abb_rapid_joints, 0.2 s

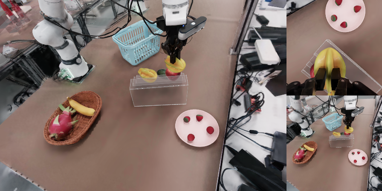R joints 1 31 -5 -73 2 104 24, 715 -27 288, 1 0 -100, -45 -89 0, 10. Camera 881 -603 739, -36 56 -75, 91 40 -13
MoveAbsJ [1.1,30.7,-4.5,-73.2,2.2,104.4,24.0], vmax, fine, tool0;
g_MoveTo 9.8;

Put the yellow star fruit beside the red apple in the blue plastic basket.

MoveAbsJ [1.5,30.1,-4.3,-74.0,2.3,104.4,23.1], vmax, fine, tool0;
g_MoveTo 0.0;
